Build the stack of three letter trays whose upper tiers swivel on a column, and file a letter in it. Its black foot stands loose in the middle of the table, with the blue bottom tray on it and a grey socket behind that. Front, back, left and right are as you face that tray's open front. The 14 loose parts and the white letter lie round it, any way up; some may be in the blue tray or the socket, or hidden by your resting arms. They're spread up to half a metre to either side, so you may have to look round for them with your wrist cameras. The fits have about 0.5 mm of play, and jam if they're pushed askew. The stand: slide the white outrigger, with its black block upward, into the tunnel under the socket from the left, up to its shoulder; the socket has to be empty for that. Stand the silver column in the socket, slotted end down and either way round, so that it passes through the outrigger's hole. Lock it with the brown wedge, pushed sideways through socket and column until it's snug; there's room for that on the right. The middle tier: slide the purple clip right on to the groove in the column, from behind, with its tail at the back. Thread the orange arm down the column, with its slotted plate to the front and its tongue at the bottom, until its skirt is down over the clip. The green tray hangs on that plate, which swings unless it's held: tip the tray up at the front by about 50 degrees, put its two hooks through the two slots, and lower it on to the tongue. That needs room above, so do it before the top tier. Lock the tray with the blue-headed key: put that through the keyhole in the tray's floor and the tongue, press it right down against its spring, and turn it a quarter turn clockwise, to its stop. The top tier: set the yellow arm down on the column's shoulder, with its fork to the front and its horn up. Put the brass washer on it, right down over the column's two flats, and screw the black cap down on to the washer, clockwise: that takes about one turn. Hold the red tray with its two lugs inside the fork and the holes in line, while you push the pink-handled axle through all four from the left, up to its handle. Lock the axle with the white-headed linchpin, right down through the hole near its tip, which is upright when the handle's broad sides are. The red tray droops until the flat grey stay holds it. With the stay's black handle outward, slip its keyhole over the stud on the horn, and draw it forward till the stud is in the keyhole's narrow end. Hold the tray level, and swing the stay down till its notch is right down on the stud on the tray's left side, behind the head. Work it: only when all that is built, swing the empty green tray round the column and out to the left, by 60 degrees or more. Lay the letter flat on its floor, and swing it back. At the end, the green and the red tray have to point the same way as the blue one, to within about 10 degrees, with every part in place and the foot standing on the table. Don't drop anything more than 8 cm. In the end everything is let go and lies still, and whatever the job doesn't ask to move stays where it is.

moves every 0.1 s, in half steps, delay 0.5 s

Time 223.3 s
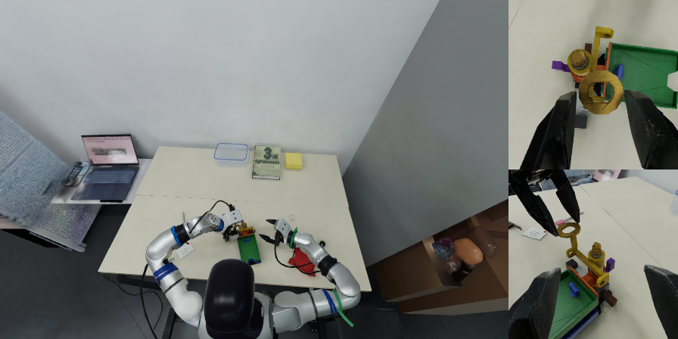C552 R506705334414528543545500589060e568680275 L480714337549584522534504406034e424668301

R500506496 L514490521504502500490
R500504496 L512488523
R500504498500500502500 L512490523504502498490
R502504498 L512488523
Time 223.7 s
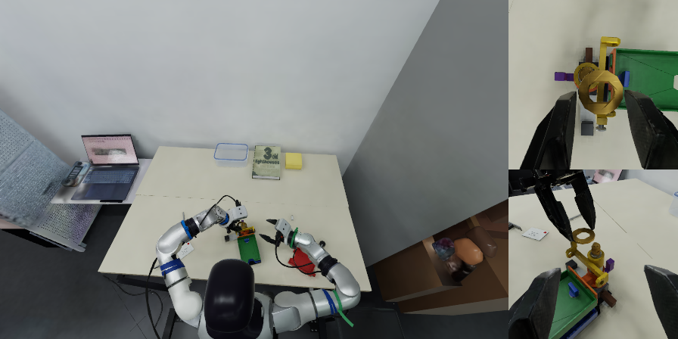C552 R506705334414527543545500589060e568680275 L483715341546587515528501404034e431668305

L511486519506502498490
L507482517508500497490
L507480515508500497490
L505480514508498497490
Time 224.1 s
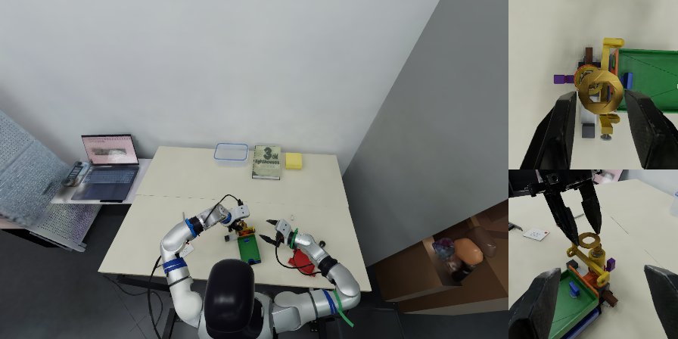C552 R506706334414526543545500589060e568680275 L484718343545589512526499404034e434668307

L505480514506498496490
L505480514506498496490
L505482512506500496490
L506488506
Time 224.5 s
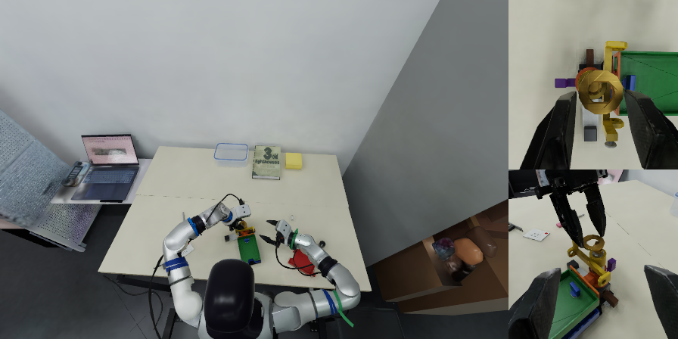C552 R506706333413526543545501589060e568680275 L485718343544589510525499403034e435669308

L506492502
L502494502
hold
hold
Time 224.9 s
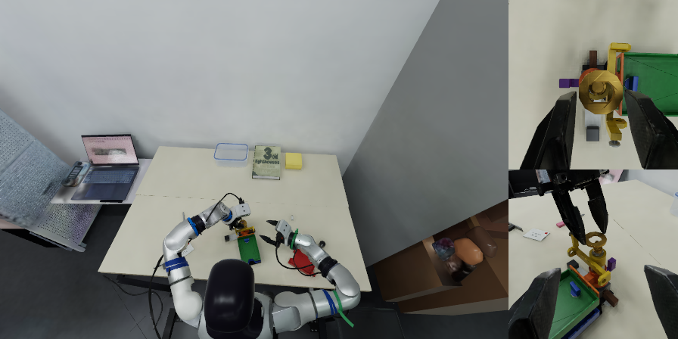C552 R506706333413526543545501589060e568680275 L485717345545589512526500403034e435668308

hold
hold
L500506500
L500512500502500496490
